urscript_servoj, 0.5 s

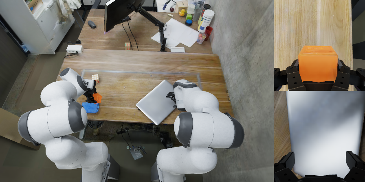R joints 1 -5 -7 -156 73 151 -75, 428 -250 120, 34 43 -84, -57 -62 -55, 85. L joints 12 -3 2 -146 -27 134 80, 422 297 143, -1 -34 -94, -100 1 1, 51. Camera -118 -31 1207, 50 3 -87, 5 -100 0
servoj([0.0212, -0.0803, -0.1248, -2.7265, 1.2663, 2.6440, -1.3078]) # right
rq_move(1) # right
servoj([0.2049, -0.0571, 0.0406, -2.5513, -0.4741, 2.3420, 1.3948]) # left
rq_move(102) # left

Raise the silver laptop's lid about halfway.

servoj([0.0389, 0.0429, -0.1137, -2.7218, 1.4265, 2.7583, -1.4651]) # right
rq_move(0) # right
servoj([0.2498, -0.0833, 0.0349, -2.6481, -0.1411, 2.5283, 1.1810]) # left
rq_move(223) # left
